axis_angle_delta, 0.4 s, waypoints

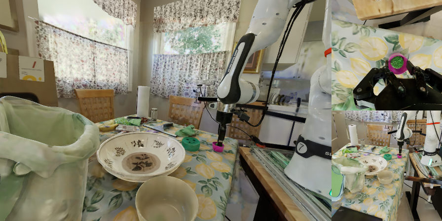R 239 -232 43, -1 0 -100, 20 98 0, 53. Camera 436 462 326, 14 -97 -20, -98 -16 8

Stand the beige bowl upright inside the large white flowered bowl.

position: 0.7 0.9 2.4; rotation: 0.35 -0.34 -0.87 1.1; gripper: 5.2
